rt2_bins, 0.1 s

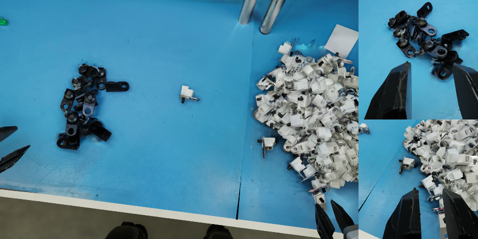R 201 -239 116, 82 35 -45, 37 -93 -5, 19. L 238 269 106, 64 -60 -48, -70 -71 -6, 32. Camera 173 -9 837, 18 3 -98, 15 -99 0

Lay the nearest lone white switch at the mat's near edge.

0 134 135 121 123 140 126 197 130 126 122 140 135 107 155
